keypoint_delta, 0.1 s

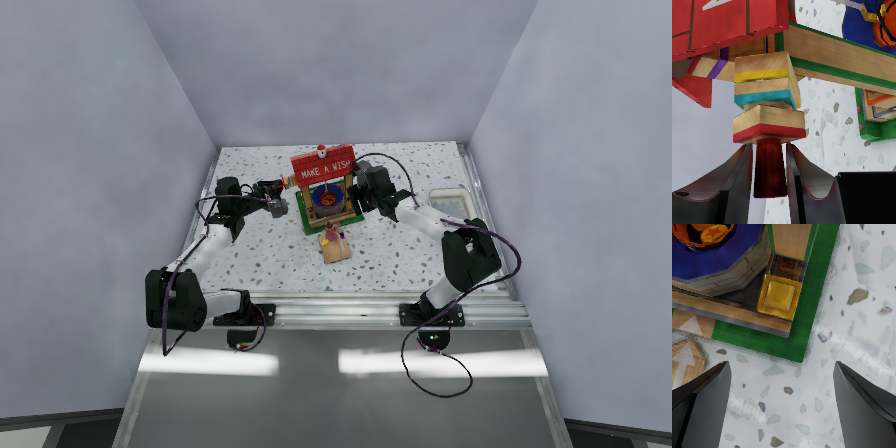R 48 799 566, -40 64 66, 85 -1 52, 59. L -219 708 574, 75 23 62, 13 87 -47, 17. Camera 932, -4 86 51, 100 5 0

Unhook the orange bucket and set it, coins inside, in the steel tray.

R500500500496500498504500503 L496485511490494514492505507
